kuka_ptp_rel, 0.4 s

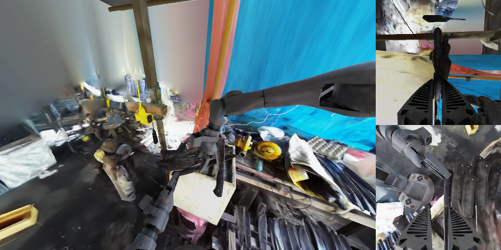R joints 59 -39 -117 -109 42 -32 55, 458 -34 74, -9 25 -96, 92 39 1, 46. L joints 98 8 9 -119 -86 5 -16, 439 86 16, 95 -30 -6, 6 -2 100, 22. Base. Camera 57 24 563, 87 0 -50, 0 -100 0

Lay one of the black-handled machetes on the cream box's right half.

R: GRIP(46.8)
L: PTP_REL {A1 3.19, A2 -3.14, A3 3.68, A4 -0.48, A5 4.52, A6 -4.20, A7 -1.81}
L: GRIP(6.7)
